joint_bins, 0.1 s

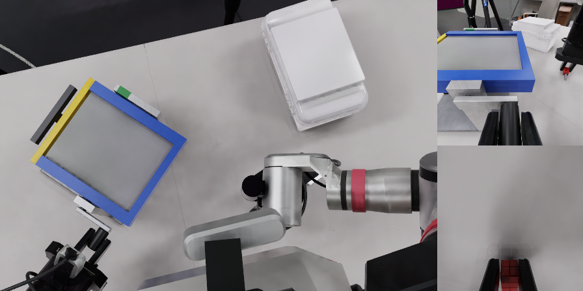R joints -38 -41 70 -101 -29 72 53, 182 -138 23, 0 -3 -100, -94 -35 1, 18. L joints 27 22 4 -103 -66 -51 25, 177 209 159, 64 -67 -37, -72 -69 0, 22. Camera 124 -9 1177, 17 -4 -98, -23 -97 0

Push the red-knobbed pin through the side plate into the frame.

125 121 125 116 126 126 123 0 128 128 128 128 128 128 128 0
